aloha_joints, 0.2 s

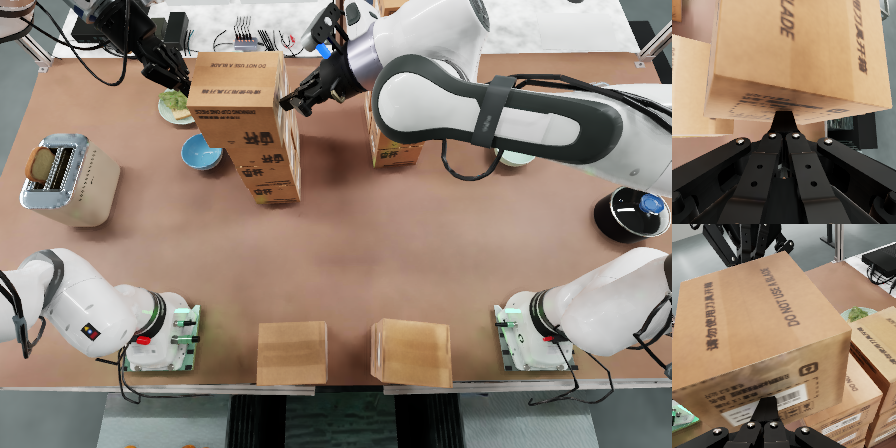R joints 37 -1 21 -108 39 151 -36, 347 115 511, 12 77 -62, 94 -29 -18, 0. L joints -41 -16 27 -109 -34 80 61, 364 292 515, -40 -57 -72, -87 -2 49, 1. Camera -96 15 1025, 36 1 -93, 0 -100 -1
[-0.712, -0.280, 0.468, -1.910, -0.597, 1.392, 1.065, 0.01, 0.651, -0.012, 0.364, -1.880, 0.679, 2.631, -0.623, 0.00]

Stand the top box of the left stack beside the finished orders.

[-0.722, -0.329, 0.430, -1.943, -0.597, 1.425, 1.024, 0.00, 0.661, 0.001, 0.374, -1.857, 0.680, 2.647, -0.616, 0.00]
